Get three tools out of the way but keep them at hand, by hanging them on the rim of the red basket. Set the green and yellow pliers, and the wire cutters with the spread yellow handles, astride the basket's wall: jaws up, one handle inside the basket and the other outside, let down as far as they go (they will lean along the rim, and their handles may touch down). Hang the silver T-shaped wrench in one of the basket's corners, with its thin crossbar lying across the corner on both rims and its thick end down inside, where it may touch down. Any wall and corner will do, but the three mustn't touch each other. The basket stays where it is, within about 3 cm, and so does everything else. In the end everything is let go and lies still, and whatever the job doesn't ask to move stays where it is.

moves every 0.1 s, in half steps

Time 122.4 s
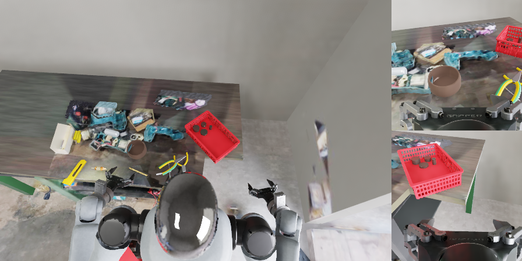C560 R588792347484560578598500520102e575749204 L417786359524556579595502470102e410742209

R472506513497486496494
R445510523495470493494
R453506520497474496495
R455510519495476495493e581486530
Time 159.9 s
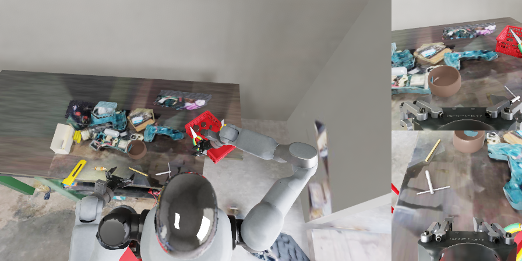C560 R500804389439579502506502600035e611707338 L417786359524556579595502470102e410742209

R462514467500484498500
R464516469502484498500
R458524463502480498500
R447524453500478498500
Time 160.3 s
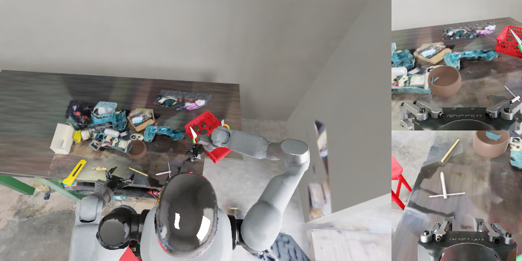C560 R491808381440580495493501600035e605708343 L417786359524556579595502470102e410742209

R467518472500486498500
R474514479502488498500
R476516481502488498500
R473516476500488498500
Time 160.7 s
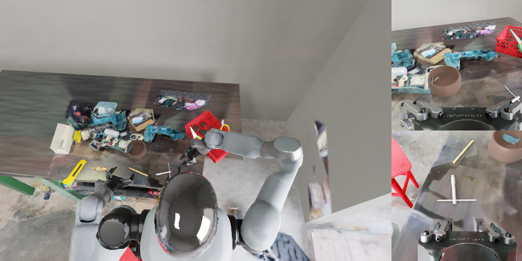C560 R485811377442581491484500599035e600709346 L417786359524556579595502470102e410742209

R480514483500492498500
R484510486500494498500
R487508490500494500500
R489508493
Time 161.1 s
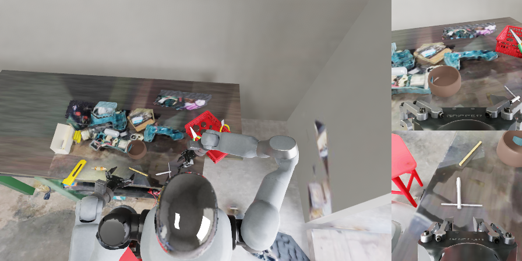C560 R482812374443581488480500598035e597710348 L417786359524556579595502470102e410742209

R493508493502496498500
R491506493
R491504491500496500500e494512501
R491506493500496500500e494512501
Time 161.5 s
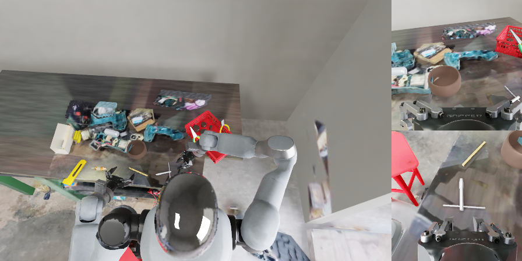C560 R480813372444582487477500597035e595711349 L417786359524556579595502470102e410742209

R494504497
hold
hold
hold
R472510495
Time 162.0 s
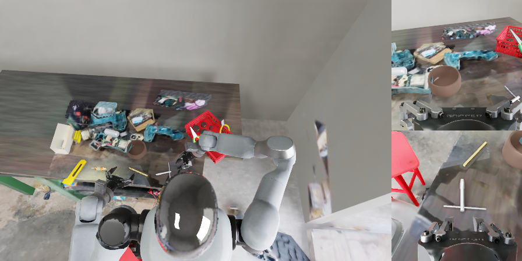C560 R480814372444582487477500597035e595712349 L417786359524556579595502470102e410742209

R445520487
R444518483
R455520488
R460524495
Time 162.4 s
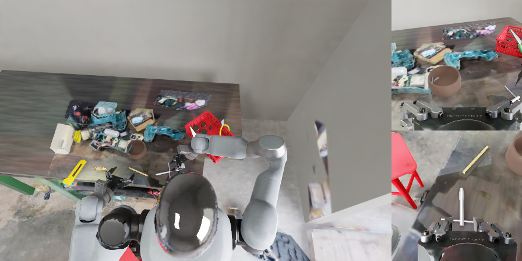C560 R470818370444582487477499597035e587716352 L417786359524556579595502470102e410742209

R461524489
R473518493500498500500
R484518496
R492520499e492526497
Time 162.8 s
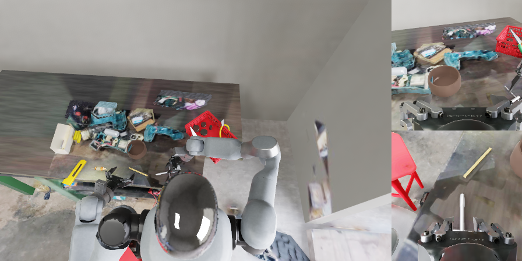C560 R465822369444582487476499597035e582719353 L417786359524556579595502470102e410742209

R494522497e497526496
R494516497
R494514499
R494512499
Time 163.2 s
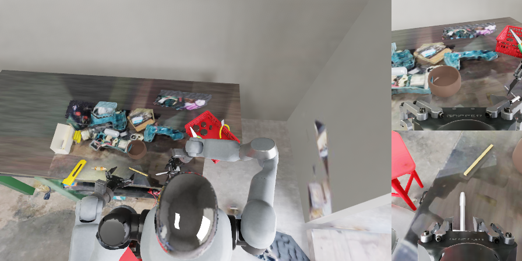C560 R464825368444582486476500597035e581723352 L417786359524556579595502470102e410742209

R496512500
R496512500
R496512500
R498506500500500500465
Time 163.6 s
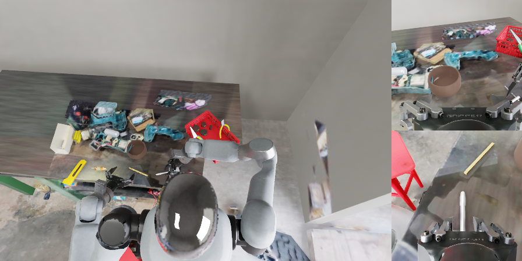C560 R463827368444582486476500597030e580724352 L417786359524556579595502470102e410742209

R500502500500500500465
R500500500500500500476
R500500500500500500490
R500500500500500500490
R500500500500500500490
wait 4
R500456502
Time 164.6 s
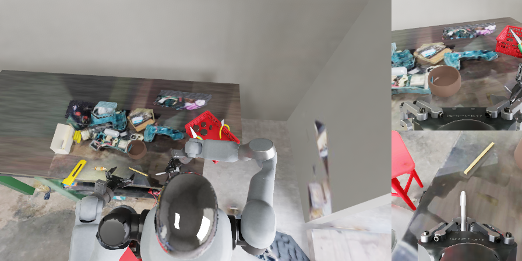C560 R463827368444582486476500597011e580724352 L417786359524556579595502470102e410742209

R502410502
R528398518501502494490
R557416527500504486490
R569444533500504482490
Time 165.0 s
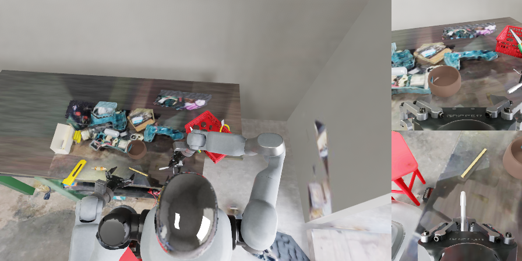C560 R469811371449585487478502597011e586713353 L417786359524556579595502470102e410742209

R563460532502504484490
R563474528500504484490
R567476528500504484490
R567476532500504482490
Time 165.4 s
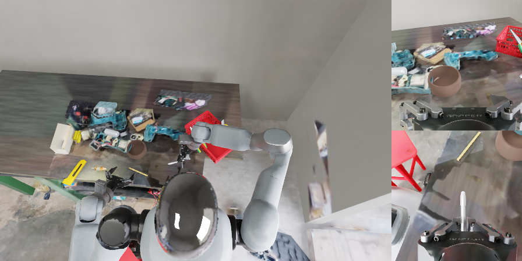C560 R482805376459590488480504598011e589703353 L417786359524556579595502470102e410742209

R569478533500506482490e502434498
R566480534500506482490e496432498
R570482537502504482490
R569482533500504482490
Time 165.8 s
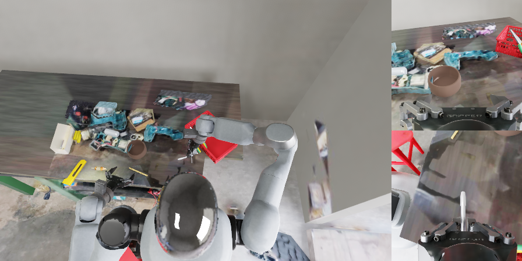C560 R497800383472595489485507599011e589691352 L417786359524556579595502470102e410742209

R569482533500506482490
R568482535500506482490e488444497
R568484535500506482490e482442496
R570484535502504482490
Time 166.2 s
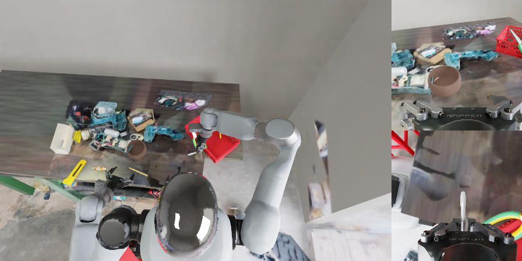C560 R511797389484598489490509599011e587682351 L417786359524556579595502470102e410742209

R569484533500504482490
R569484533500504482490
R568486535500506482490
R570486533500506482490e476462497
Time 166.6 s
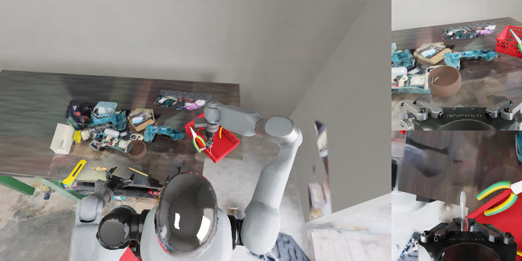C560 R525795395496599489494511599011e585676351 L417786359524556579595502470102e410742209

R568488535500506482490e472464499
R570486535500504482490
R570490535500504482490
R569490533500506482490
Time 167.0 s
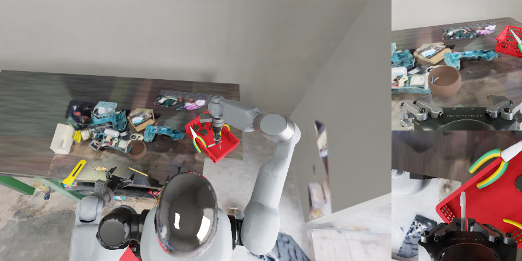C560 R537793400507599488498512599011e581672351 L417786359524556579595502470102e410742209

R569492533500506482490
R570492535500504482490
R565494532500504484490
R540498521501504490490
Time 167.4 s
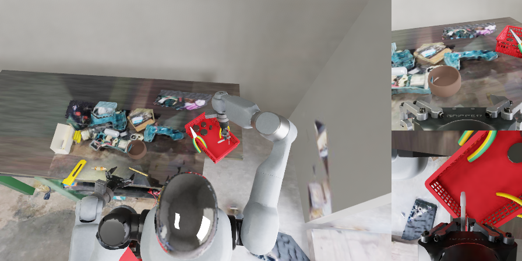C560 R551791407519597488503512599011e577671352 L417786359524556579595502470102e410742209

R533500514501502490490
R533500512499502490490
R533500514499502492490
R527502513499502494490
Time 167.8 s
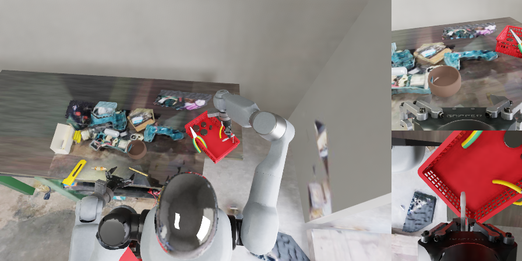C560 R557791410525596488505511599011e575672353 L417786359524556579595502470102e410742209

R521500509499502494490
R515500506
R513500506500500496490
R511502505e488496502
